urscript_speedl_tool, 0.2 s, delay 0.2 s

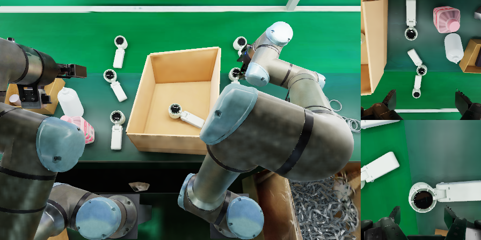R 262 811 580, -14 95 27, -11 25 -96, 69. L -318 512 348, -3 88 48, -100 -2 -2, 87. Camera 920, 0 93 38, 100 0 0

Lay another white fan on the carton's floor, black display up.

speedl(in_tool([0.007, 0.003, 0.013, 0.00, 0.00, 0.00]), a=5) # right
rq_move(55) # right
speedl(in_tool([0.000, 0.000, 0.000, 0.00, 0.00, 0.00]), a=5) # left
rq_move(1) # left
